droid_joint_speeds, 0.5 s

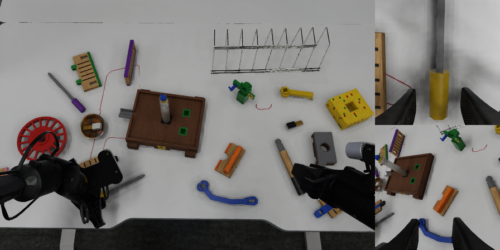R joints -24 40 -26 50 59 -33, 196 -224 214, 62 48 -62, 10 -83 -55, 32. L joints -25 91 -26 -7 25 41, 182 214 17, 3 -7 -100, -87 -50 1, 43. Camera -7 -10 853, 42 1 -91, 2 -100 -1

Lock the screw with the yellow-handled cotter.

[0.00, 0.00, 0.00, 0.00, 0.00, 0.00, 0.67, 0.00, 0.00, 0.00, 0.00, 0.00, 0.00, 0.58]
